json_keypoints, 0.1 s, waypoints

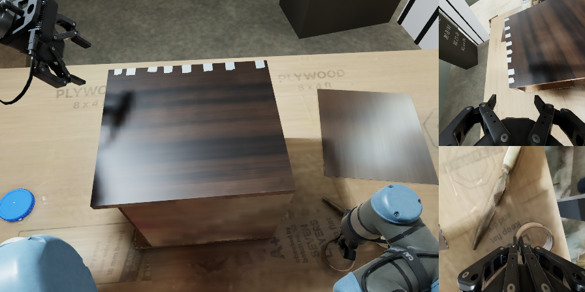R 305 -326 49, 0 0 -100, -95 32 0, 8. L 657 281 398, 21 -50 -84, -95 9 -29, 88. Camera 124 16 902, 51 -4 -86, -7 -100 0
{"right": {"points": [305.7, -326.3, 169.2, 318.4, -330.7, 49.2, 292.4, -321.8, 49.3]}, "left": {"points": [631.6, 340.1, 499.0, 605.3, 285.6, 382.2, 707.8, 275.6, 413.4]}}

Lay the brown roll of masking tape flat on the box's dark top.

{"right": {"points": [324.7, -306.3, 217.0, 334.5, -309.7, 97.0, 315.6, -303.2, 96.9]}, "left": {"points": [630.8, 340.2, 498.5, 604.7, 285.0, 382.1, 707.4, 276.0, 413.0]}}
